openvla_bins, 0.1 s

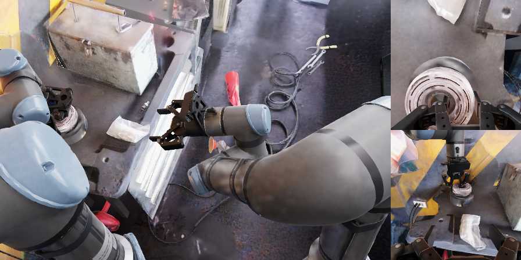R -118 -14 845, -91 4 42, 18 -86 47, 88. L -443 -11 954, -2 47 88, -1 88 -47, 43. Camera 1805, 2 -48 -88

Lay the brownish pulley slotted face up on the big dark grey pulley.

128 128 128 128 128 128 255 128 128 128 127 129 128 163
